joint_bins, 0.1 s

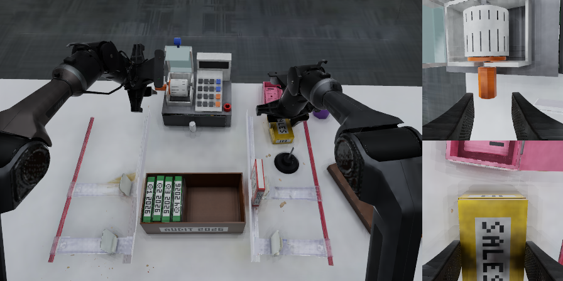R joints 8 132 -98 0 51 3, 488 -234 39, 12 1 -99, 7 -100 -1, 53. L joints -14 128 -110 -16 44 87, 548 112 123, 47 -28 -84, -87 3 -50, 32. Camera 13 -38 692, 54 0 -84, 0 -100 0

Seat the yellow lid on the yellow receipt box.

128 128 128 128 128 128 108 128 128 128 128 128 128 82
